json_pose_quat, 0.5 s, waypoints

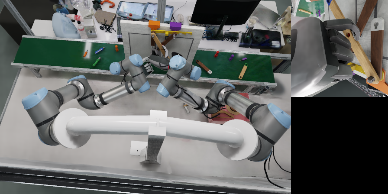R 651 -17 490, 95 -17 -28, 1 88 -48, 24, tips -36 110 199, -34 150 201, -24 122 123, -46 121 109, -64 115 91. L 651 37 361, 91 -40 10, 0 -25 -97, 14, tips 40 114 192, 37 144 194, 26 121 119, 47 120 105, 66 113 87. Camera -203 24 1623, 40 3 -92, 8 -100 0
{"right": {"position": [0.651, -0.017, 0.490], "rotation": [0.565, -0.139, 0.787, -0.205], "gripper": 0.024, "thumb": [-0.036, 0.110, 0.199], "index": [-0.034, 0.150, 0.201], "middle": [-0.024, 0.122, 0.123], "ring": [-0.046, 0.121, 0.109], "little": [-0.064, 0.115, 0.091]}, "left": {"position": [0.651, 0.037, 0.361], "rotation": [0.333, -0.429, 0.514, -0.664], "gripper": 0.014, "thumb": [0.040, 0.114, 0.192], "index": [0.037, 0.144, 0.194], "middle": [0.026, 0.121, 0.119], "ring": [0.047, 0.120, 0.105], "little": [0.066, 0.113, 0.087]}}

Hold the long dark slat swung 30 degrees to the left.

{"right": {"gripper": 0.000, "thumb": [-0.036, 0.109, 0.199], "index": [-0.034, 0.149, 0.200]}, "left": {"position": [0.650, 0.034, 0.357], "rotation": [0.331, -0.431, 0.511, -0.666], "gripper": 0.000}}
